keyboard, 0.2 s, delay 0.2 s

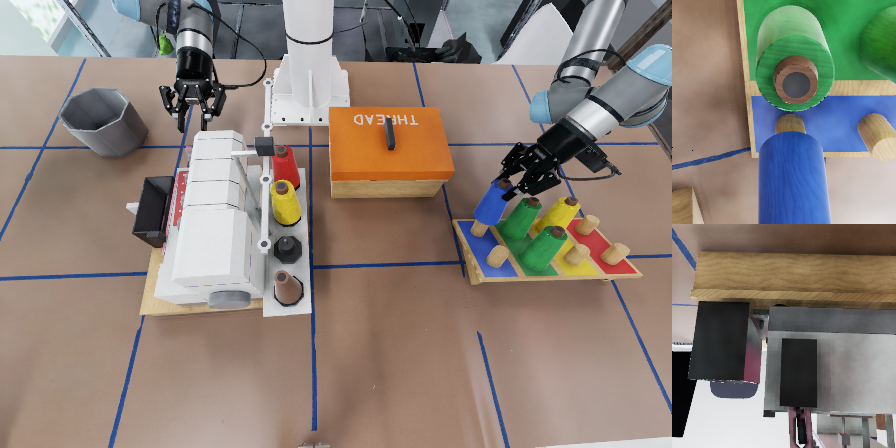R -297 490 457, 6 26 -96, 100 5 8, 45. L 416 539 346, -49 81 -32, 4 -35 -94, 49. Camera 705, 4 91 42, 100 -5 0

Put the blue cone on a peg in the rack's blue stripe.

R> x1 L> a2 f6 s2 x40
